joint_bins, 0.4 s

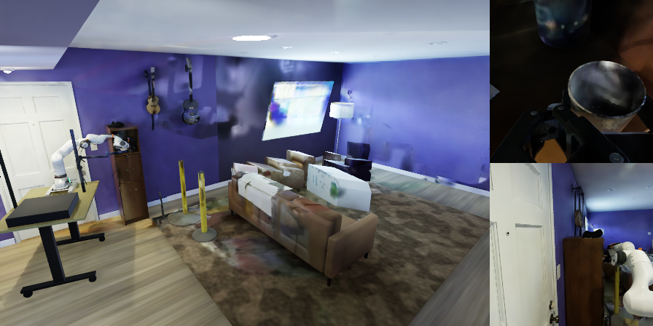R joints -74 49 5 -63 68 129 83, 784 420 71, 20 86 -46, 97 -23 0, 66. Camera 1018 -3515 1035, 35 89 -31, 93 -36 0

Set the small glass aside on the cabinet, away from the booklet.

130 129 125 129 131 126 128 157
